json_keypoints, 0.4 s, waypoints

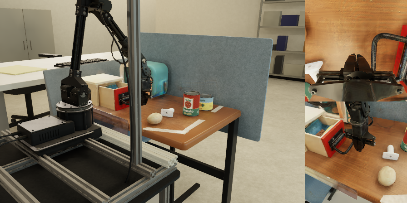R 280 2 38, 1 1 -100, 0 100 1, 0. Camera -376 -651 321, 71 65 -29, 68 -74 0
{"arm": {"points": [278.3, 0.6, 157.6, 279.8, -8.3, 37.5, 279.7, 11.7, 37.7]}}

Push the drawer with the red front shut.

{"arm": {"points": [278.3, 0.6, 154.4, 279.2, -8.7, 34.4, 279.2, 11.3, 34.5]}}
